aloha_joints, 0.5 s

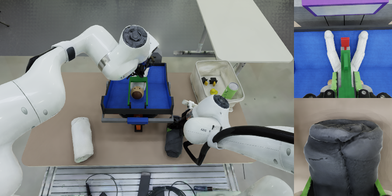R joints 40 -19 -12 -159 25 150 17, 352 -176 39, 5 34 -94, -16 -92 -35, 79. L joints -10 7 -31 -97 27 124 -51, 574 14 291, 50 -1 -87, -2 -100 0, 24. Camera 0 2 897, 55 -3 -83, -2 -100 3
[-0.182, 0.122, -0.533, -1.695, 0.473, 2.167, -0.887, 0.28, 0.704, -0.324, -0.211, -2.772, 0.444, 2.614, 0.302, 0.91]

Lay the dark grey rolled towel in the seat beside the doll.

[-0.182, 0.123, -0.534, -1.695, 0.473, 2.167, -0.887, 0.27, 0.656, -0.408, -0.177, -2.749, 0.371, 2.514, 0.377, 0.45]
